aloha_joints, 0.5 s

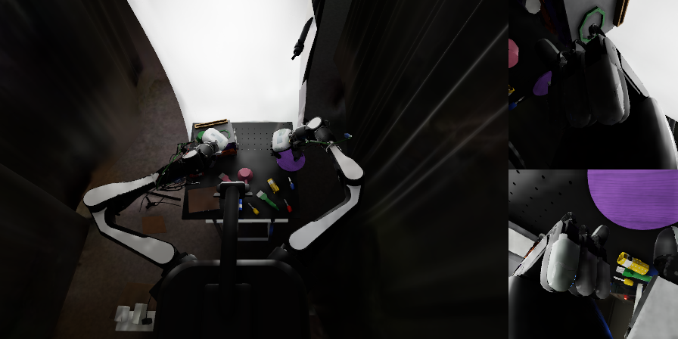R joints -19 -70 103 -114 63 18, 467 -228 55, -47 -2 -89, -37 -91 21, 59, tips 35 111 72, 37 29 79, 23 74 6, 39 72 -7, 54 70 -19. L joints 3 -60 42 56 45 21, 424 88 162, -16 -22 -96, 89 -44 -5, 46, tips 35 -110 76, 35 -38 79, 19 -74 13, 34 -73 -1, 48 -73 -14. Camera -162 -47 1163, 46 -2 -89, -7 -100 -1
[0.051, -1.050, 0.734, 0.973, 0.793, 0.360, 0.48, 0.035, -0.110, 0.076, 0.035, -0.038, 0.079, 0.019, -0.074, 0.013, 0.034, -0.073, -0.001, 0.048, -0.073, -0.014, -0.333, -1.228, 1.792, -1.989, 1.096, 0.310, 0.62, 0.035, 0.111, 0.072, 0.037, 0.029, 0.079, 0.023, 0.074, 0.006, 0.039, 0.072, -0.007, 0.054, 0.070, -0.019]

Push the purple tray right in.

[0.492, -1.245, 0.744, 1.792, 0.824, 0.279, 0.67, 0.034, -0.115, 0.076, 0.035, -0.033, 0.080, 0.019, -0.074, 0.013, 0.034, -0.073, -0.001, 0.048, -0.073, -0.014, -0.499, -1.154, 1.933, -1.727, 1.012, 0.830, 0.60, 0.035, 0.111, 0.072, 0.037, 0.030, 0.079, 0.023, 0.074, 0.006, 0.039, 0.072, -0.007, 0.054, 0.070, -0.019]
